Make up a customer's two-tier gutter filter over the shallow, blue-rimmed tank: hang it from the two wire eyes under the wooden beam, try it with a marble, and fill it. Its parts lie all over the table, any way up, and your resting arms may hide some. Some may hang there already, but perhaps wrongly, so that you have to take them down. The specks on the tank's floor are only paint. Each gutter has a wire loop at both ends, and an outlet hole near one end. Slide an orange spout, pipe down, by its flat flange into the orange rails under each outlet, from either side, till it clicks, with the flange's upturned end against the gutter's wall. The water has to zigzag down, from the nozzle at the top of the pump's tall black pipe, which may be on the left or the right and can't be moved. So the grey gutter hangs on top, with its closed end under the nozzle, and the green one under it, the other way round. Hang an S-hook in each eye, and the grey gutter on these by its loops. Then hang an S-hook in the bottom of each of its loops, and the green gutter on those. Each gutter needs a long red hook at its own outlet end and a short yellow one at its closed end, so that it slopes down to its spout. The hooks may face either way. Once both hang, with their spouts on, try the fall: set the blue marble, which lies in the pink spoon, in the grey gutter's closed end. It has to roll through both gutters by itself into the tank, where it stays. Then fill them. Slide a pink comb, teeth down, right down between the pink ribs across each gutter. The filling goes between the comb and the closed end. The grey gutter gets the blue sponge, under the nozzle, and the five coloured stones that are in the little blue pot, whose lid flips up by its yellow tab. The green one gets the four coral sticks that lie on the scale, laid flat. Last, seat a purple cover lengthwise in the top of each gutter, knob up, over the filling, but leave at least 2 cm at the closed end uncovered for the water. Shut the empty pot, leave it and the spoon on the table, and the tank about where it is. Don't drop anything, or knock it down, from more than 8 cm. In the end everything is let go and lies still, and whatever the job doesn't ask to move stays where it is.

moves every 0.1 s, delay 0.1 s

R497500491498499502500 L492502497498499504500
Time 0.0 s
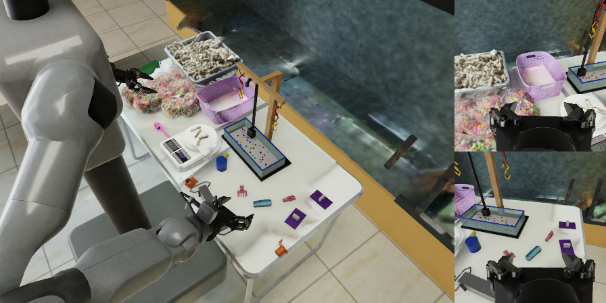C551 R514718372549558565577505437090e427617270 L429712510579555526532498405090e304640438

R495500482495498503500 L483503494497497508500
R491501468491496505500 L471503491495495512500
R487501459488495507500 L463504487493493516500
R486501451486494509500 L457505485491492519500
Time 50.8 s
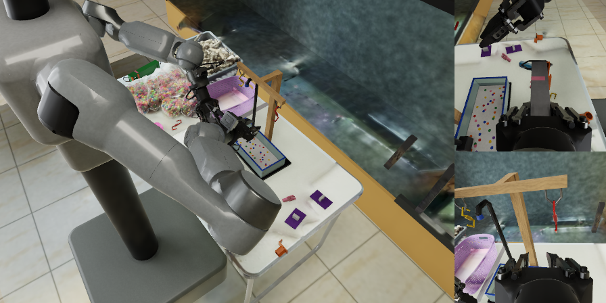C551 R525700442548549572575518437036e508621311 L492718448533577446416498446032e384642512

R467507477490474490500 L503494525
R467515475489474490500 L502495517e498499501
R467524474489474490500 L501497508e499501499
R467529475489474490500 L500499503
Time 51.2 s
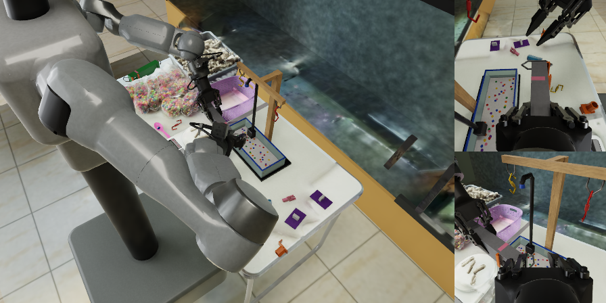C551 R510704435526555580595499469039e505612302 L493716458534578447416499445032e383640514

R467535475488474490500
R467535477489474490500
R467536478490474490500
R467539477489474490500
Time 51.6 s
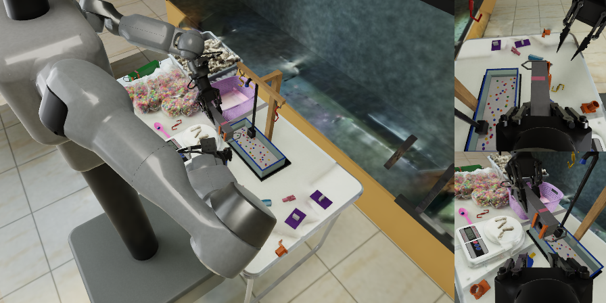C551 R495717426504564576598483509039e504610300 L493716458534578448417499445032e383640514

R467542480490475490500
R468543483491476491500
R471545484491479493500
R473545486492481493500
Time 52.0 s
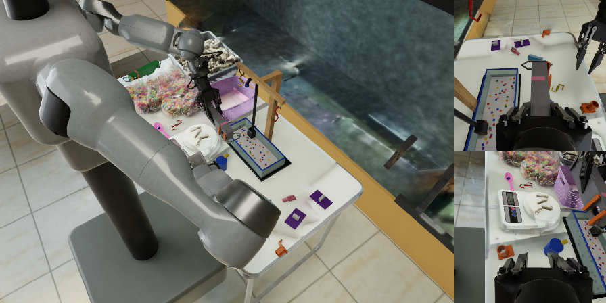C551 R482733418489575566586474545039e506613304 L493716458534578447417499445032e382640514

R477539489494484494500
R478533490494486496500
R485524493496490497500
R490518496497493498500
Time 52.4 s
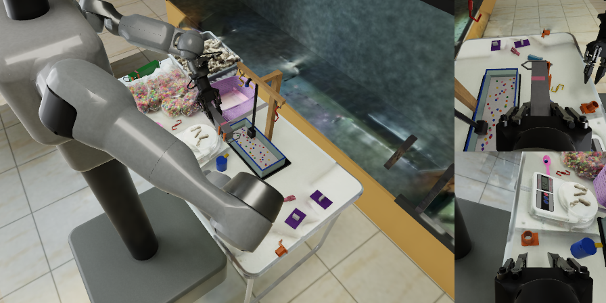C551 R474747413482581556572472564039e509618312 L493716458534578447417499445032e382640514

R495510497498497499500
R498504500
hold
hold
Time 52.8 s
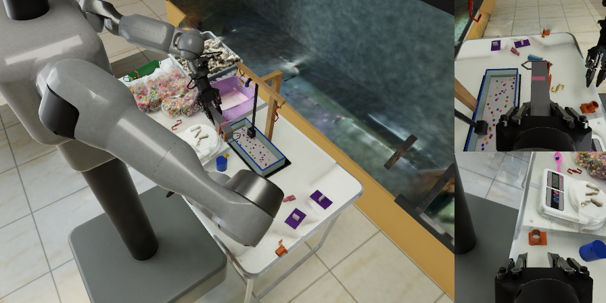C551 R472750413480582553569473567039e510621315 L493716458534578447417499445032e382640514

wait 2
R495504507
R489508514
R483512522501499500500
R482515525
R486517521
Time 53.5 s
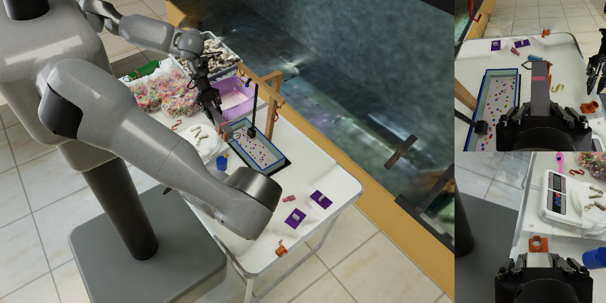C551 R468754418481582553568472568039e511626320 L493716458534578447417499445032e382640514

R490517517
R495514512
R497510509
R499505505500500500461
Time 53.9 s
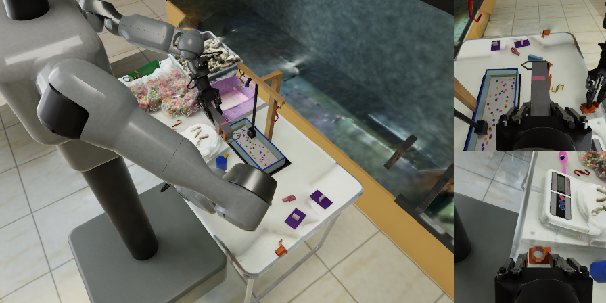C551 R465760423481582553568472568039e510632327 L493716458534578447417499445032e382640514

R500502502500500500461
R500500501500500500472
R500500501500500500476
R500500501500500500476
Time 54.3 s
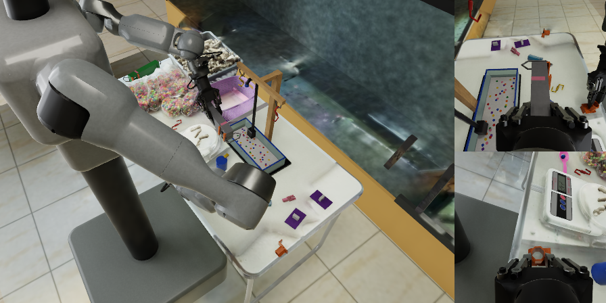C551 R464761424481582553568472568024e510633328 L493716458534578447417499445032e382640514

R501500501500500500476
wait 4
R500490500
R500480500
R502467502503500499490
R505460503506500499490
R510452504514500498490
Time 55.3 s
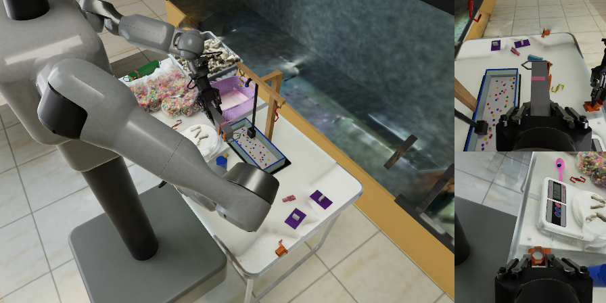C551 R464752425480581555567470568024e511629324 L493716458534578447417499445032e382640514

R515448506521500496490
R519449502523501494490
R519450502524502494490
R519453502524505491490
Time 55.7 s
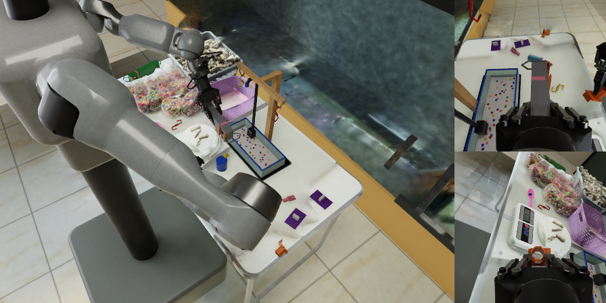C551 R469730429485561578564447555024e509621312 L493716458534578447417499445032e382640514

R520456502523508488490
R518461503521510487490
R519464505520512486490
R516466507520513485490
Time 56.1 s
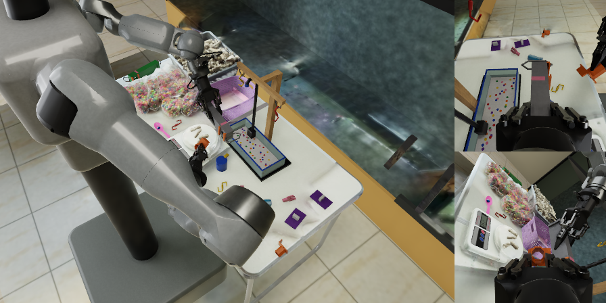C551 R479711431504533594557421525024e505622307 L493716458534578447417499445032e382640514

R514466509520513485490
R514472510515513483490
R516477511510514480490
R515487511503513480490
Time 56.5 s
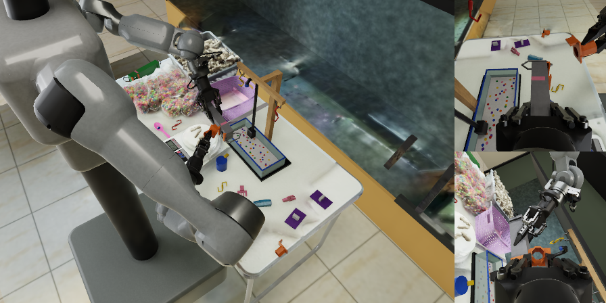C551 R488698434529505596535407494024e502633311 L493716458534578447417499445032e382640514

R514496511497513481490
R512504514496509486490
R509510518498505492490
R507512515499502496490
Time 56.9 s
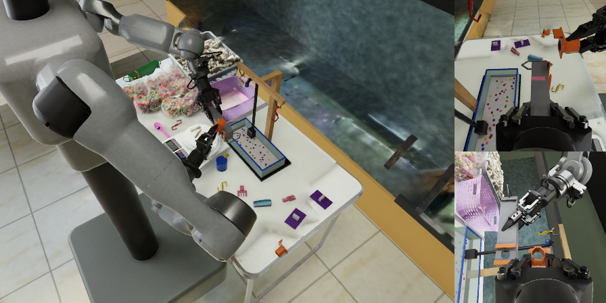C551 R493697439543498590511401493024e499642317 L493716458534578447417499445032e382640514

R504511513e491514505
R502507506e492509499
R500502501
hold
